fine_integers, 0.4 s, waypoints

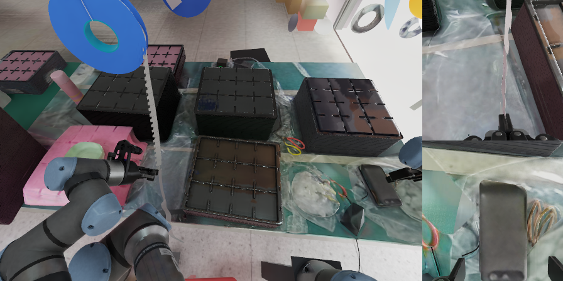R 346 -622 119, 8 1 -100, 12 -99 0, 87. L 302 264 131, 39 -33 -86, -29 -93 23, 2. Camera 66 1 750, 53 9 -84, 9 -99 -4
34581,-62233,11948,-31272,-1908,-1300,8748,30158,26410,13054,27568,-3433,6330,216

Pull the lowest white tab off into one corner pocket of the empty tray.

34564,-62221,11942,-31266,-1908,-1314,8758,27155,27364,15993,27475,-3709,6007,1
